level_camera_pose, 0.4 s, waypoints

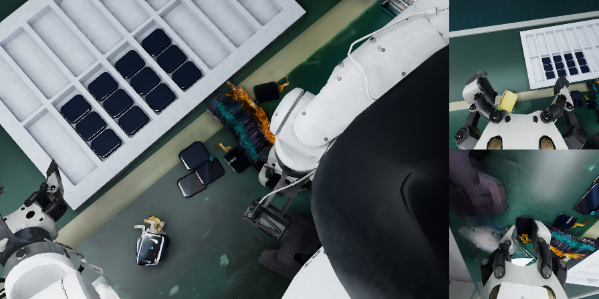R 98 1051 171, -9 98 -15, -85 0 53, 32. L -295 849 125, -45 56 69, 84 1 54, 120. Camera 1068, 0 98 21, 100 0 0
R524763293491598485415500553032 L426712281455556569584501554120

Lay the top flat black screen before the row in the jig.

R525757289491598485415500552026
